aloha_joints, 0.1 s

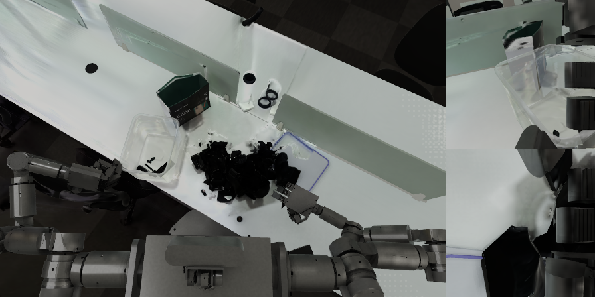R joints -130 3 -140 132 39 48 137, 264 -307 147, 11 9 -99, -85 -51 -14, 10, tips -60 -79 124, -62 -101 125, -33 -102 109, -6 -90 63. L joints -92 -23 -103 86 -135 -111 -30, 367 434 276, 78 2 -62, 2 -100 1, 22, tips -58 92 119, -58 118 115, -34 141 123, -11 105 32. Camera 46 -25 1348, 35 -1 -94, 2 -100 1
[-1.608, -0.400, -1.799, 1.506, -2.365, -1.944, -0.520, 0.17, -0.058, 0.092, 0.119, -0.058, 0.118, 0.115, -0.034, 0.141, 0.123, -0.011, 0.105, 0.032, -2.275, 0.049, -2.446, 2.308, 0.683, 0.840, 2.386, 0.08, -0.060, -0.079, 0.124, -0.062, -0.101, 0.125, -0.033, -0.102, 0.109, -0.006, -0.090, 0.063]

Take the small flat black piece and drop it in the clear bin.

[-1.608, -0.400, -1.799, 1.506, -2.365, -1.944, -0.520, 0.18, -0.057, 0.093, 0.118, -0.058, 0.117, 0.115, -0.034, 0.141, 0.123, -0.011, 0.105, 0.032, -2.275, 0.038, -2.443, 2.316, 0.684, 0.850, 2.387, 0.07, -0.060, -0.079, 0.125, -0.063, -0.101, 0.125, -0.033, -0.102, 0.109, -0.006, -0.090, 0.063]
